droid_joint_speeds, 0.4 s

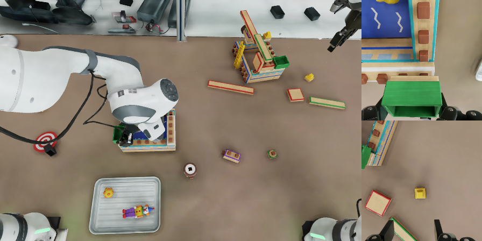R joints -10 37 0 -75 0 111 -45, 720 -640 220, 0 0 -100, 60 -80 0, 57. L joints -24 24 -30 -118 31 104 17, 346 230 123, -3 57 -82, -100 -4 1, 64. Camera 11 -1 904, 45 0 -89, 2 -100 1

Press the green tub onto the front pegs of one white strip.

[0.00, 0.00, 0.00, 0.00, 0.00, 0.00, 0.00, 0.34, 0.00, 0.02, -0.01, 0.01, -0.01, 0.01, 0.00, 0.73]
